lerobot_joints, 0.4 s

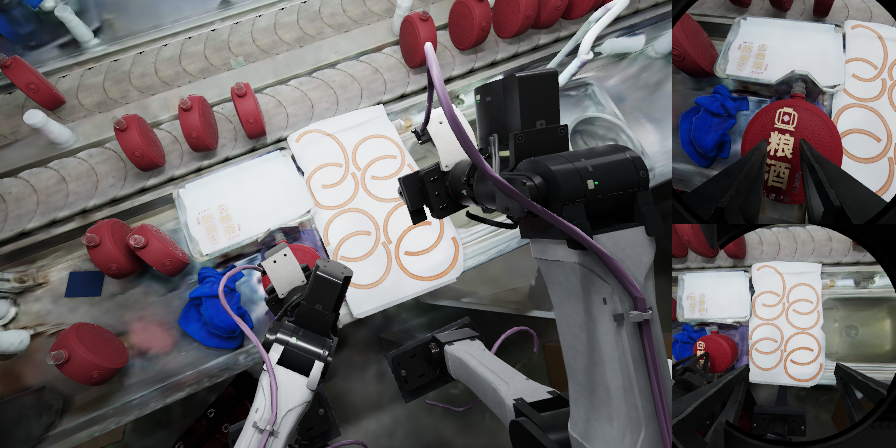R joints -12 75 91 -78 -7 -12, 282 -217 325, 47 2 -88, 3 -100 -1, 90. L joints -44 72 42 -33 -33 -46, 263 51 149, 65 12 -75, 18 -98 -1, 33. Camera 151 -3 764, 27 -11 -96, -39 -92 0
{"right_j1.pos": -11.9, "right_j2.pos": 75.2, "right_j3.pos": 90.7, "right_j4.pos": -78.0, "right_j5.pos": -6.9, "right_j6.pos": -11.9, "right_grip.pos": 100, "left_j1.pos": -44.1, "left_j2.pos": 72.3, "left_j3.pos": 42.2, "left_j4.pos": -33.2, "left_j5.pos": -32.6, "left_j6.pos": -46.0, "left_grip.pos": 37}

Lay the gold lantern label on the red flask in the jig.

{"right_j1.pos": -11.9, "right_j2.pos": 75.2, "right_j3.pos": 90.7, "right_j4.pos": -78.0, "right_j5.pos": -6.9, "right_j6.pos": -11.9, "right_grip.pos": 100, "left_j1.pos": -45.1, "left_j2.pos": 70.1, "left_j3.pos": 41.6, "left_j4.pos": -33.9, "left_j5.pos": -33.7, "left_j6.pos": -49.8, "left_grip.pos": 34}
